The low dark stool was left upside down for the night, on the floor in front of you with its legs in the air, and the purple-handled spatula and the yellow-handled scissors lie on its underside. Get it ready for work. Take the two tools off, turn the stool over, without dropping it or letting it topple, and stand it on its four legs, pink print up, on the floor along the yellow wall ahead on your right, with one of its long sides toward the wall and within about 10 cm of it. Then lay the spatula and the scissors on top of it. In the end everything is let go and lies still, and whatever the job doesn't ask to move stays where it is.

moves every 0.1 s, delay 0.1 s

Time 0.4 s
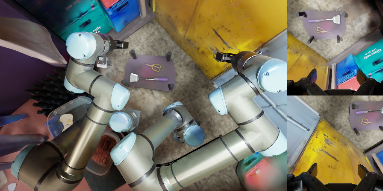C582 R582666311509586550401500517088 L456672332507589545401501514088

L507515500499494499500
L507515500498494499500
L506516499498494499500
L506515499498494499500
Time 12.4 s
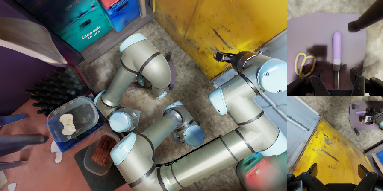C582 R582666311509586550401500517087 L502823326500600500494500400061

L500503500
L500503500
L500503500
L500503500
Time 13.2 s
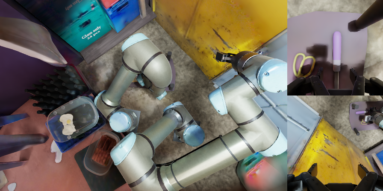C582 R582666311509586550401500517087 L502825326500600500494500400061

hold
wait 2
L498506499
L497512499
L497515499
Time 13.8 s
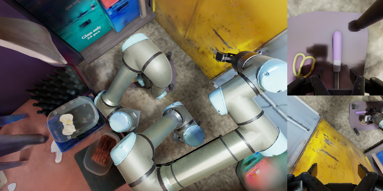C582 R582666311509586550401500517087 L502825326500600500494500400061

L498515499
L498515499
L498516499
L498516499
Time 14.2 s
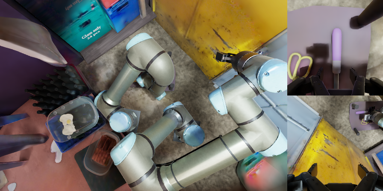C582 R582666311509586550401500517087 L501831326500600500494500400061

L498513499
L499513500
L500514500
L500515500
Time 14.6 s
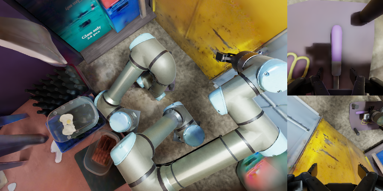C582 R582666311509586550401500517087 L501836326500600500494500400061

L500514500
L500513500
L500508500500500500476
L500503500500500500476
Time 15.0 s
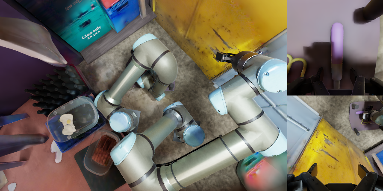C582 R582666311509586550401500517087 L501841326500600500494500400061

L501499501500500500479
L501499501500500500494
hold
hold
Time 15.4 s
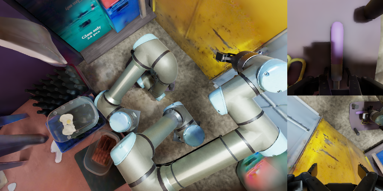C582 R582666311509586550401500517087 L500842326500600500494500400038

hold
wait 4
R497505502499498500500 L500500500500500500472
R494510503499497499500 L500500500500500500472
R491514505498496499500 L500500500500500500475
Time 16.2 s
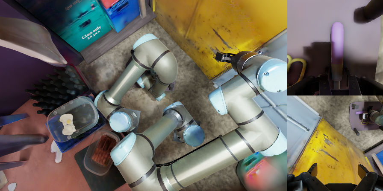C582 R581667311508586550401500516087 L501842326500600500494500400030

R491514505499496499500 L500500500500500500485
R492511504499496499500 L500500500500500500485
R493513504499496499500 L500500500500500500475
R492512504498496499500 L500500500500500500475
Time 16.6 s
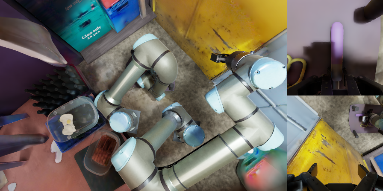C582 R578671313507587549401502512087 L501842326500600500494500400025

R491514505498495499500 L500500500500500500475
R492514505498496499500
R492514505499496499500
R492514505498496500500
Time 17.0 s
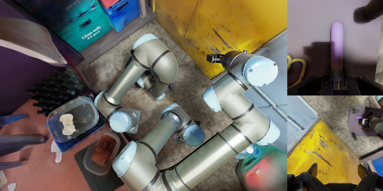C582 R575676315506588547400503506087 L501842326500600500494500400025

R491514505498495500500
R492513505498496499500
R492513504499496499500 L500497500
R492513504499496499500 L500493500
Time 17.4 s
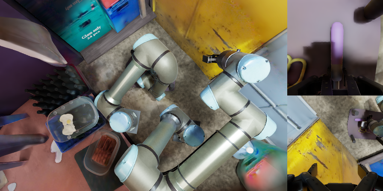C582 R572680316504589546400504501087 L501842326500600500494500400025

R492514505498495499500 L500490500
R491514505498495499500 L500490499
R492515505498496499500 L499490499
R491515504499496499500 L499490499
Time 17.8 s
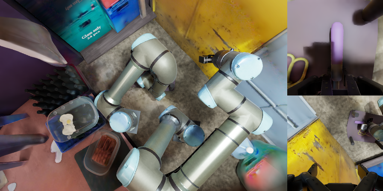C582 R569685318503590544400505495087 L501838326500600500494500400025

R492514505499496499500 L500490500
R492512504499496499500 L500491500
R492513505498496499500 L500489500
R492514505498496499500 L499486499
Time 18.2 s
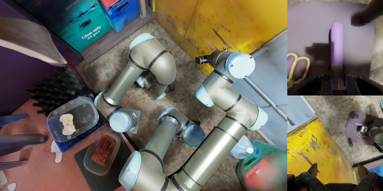C582 R567690319502590543401506490087 L501835326500600500494500400025

R492515505498495500500 L499484500
R492514504498495500500 L499483499
R491514504498495499500 L500484500
R491514505498496499500 L500483499
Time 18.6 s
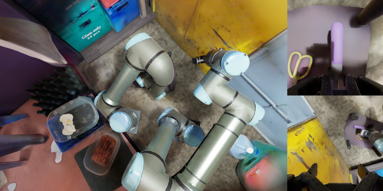C582 R563695321500591541402507484087 L501829326500600500494500400025

R491514505499496499500 L500484500
R492513505499496499500 L500485499
R492513504499496499500 L500485500
R492513504498496499500 L500485499
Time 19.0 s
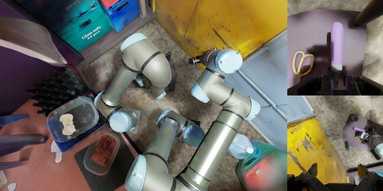C582 R560700323499592540403508479087 L501823326500600500494500400025

R492514504498496499500 L500483500
R491514505498495499500 L499484499
R491514505498495499500 L500483500
R491514505498496499500 L499484499
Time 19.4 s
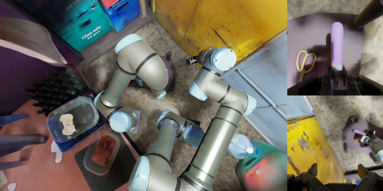C582 R557704324498593538404509473087 L501818326500600500494500400025

R491514505498496499500 L500483500
R492513504499496499500 L499486499
R492513504499496499500 L500485500
R492514504499496499500 L499485499
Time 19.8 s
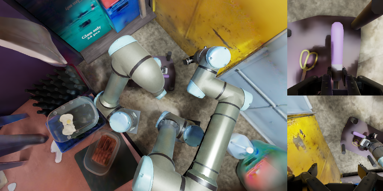C582 R554709326497593536406509468087 L501812326500600500494500400025

R492514505498496500500 L500483500
R492514504498495500500 L499484499
R492514504498495499500 L499484500
R491514505499495499500 L499484499
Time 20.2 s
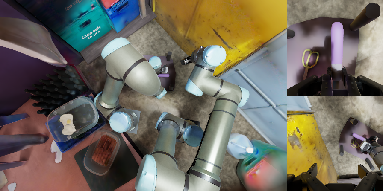C582 R551714328496594534407509463087 L501806326500600500494500400025

R491514505498496499500 L500484500
R492513504498496499500 L500485499
R492513504498496499500 L497486499
R492512505499496499500 L495487499500502500490
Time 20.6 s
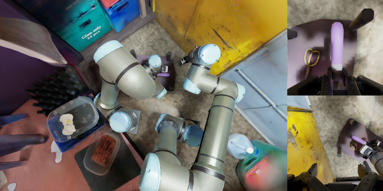C582 R548718329496595531410510458087 L500800326500600500494500400025

R491514504499496499500 L492487499
R491514504498496499500 L493486499500503500490
R491515504498495499500 L492486498
R491514505498495499500 L493486498500503500490
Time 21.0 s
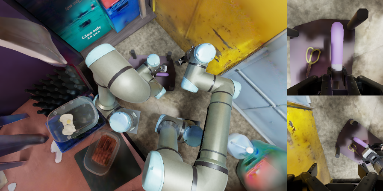C582 R545723331495595529412510453087 L498795325500600500491500400025

R492513505499495499500 L492486498
R493513504499496499500 L493487499500503500490
R492513504499496499500 L490492499500503500490
R492513504498496499500 L487496498500505500490
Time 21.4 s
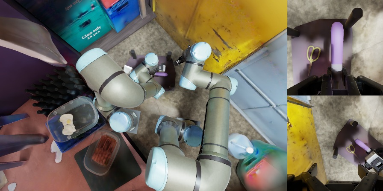C582 R543727332495596528415510449087 L496791325500600500489500401025

R491514504498496499500 L484498497500505500490
R492514505498496499500 L484497498500505500490
R491513506499496499500 L484498498500505500490
R491514505498495499500 L484498498500505500490
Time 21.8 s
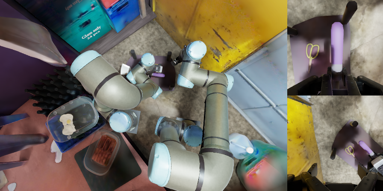C582 R539733334495597525418510444087 L490789324500600500482500402025

R491513505499495499500 L483498497500505500490
R493512504499496499500 L485498498500505500490
R493512504499496499500 L485499498500505500490
R492513504498496499500 L485500498500505500490
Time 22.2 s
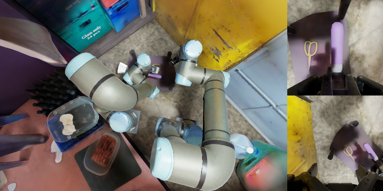C582 R536737336494597524421510439087 L485789324500600500476500403025

R491514505498495499500 L484501497500505500490
R491513506498496499500 L484501497500505500490
R492513505499496499500 L484501497500505500490
R491513505499496499500 L483500498500505500490
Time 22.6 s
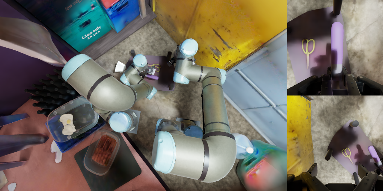C582 R534741337494598521424509435087 L480789323500600500470500405025

R492513505499495499500 L483501498500506500490
R492513504498496499500 L485501498500505500490
R493512505498496499500 L486501498500505500490
R492512505499496499500 L485501498500505500490
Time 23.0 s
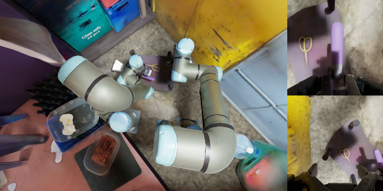C582 R530747339494598519428509431087 L473789322500600500463500407025

R491513506499495499500 L483501498500506500490
R491513505499495499500 L483501497500505500490
R491514505498496499500 L484501497500505500490
R492513505498496499500 L484501497500505500490
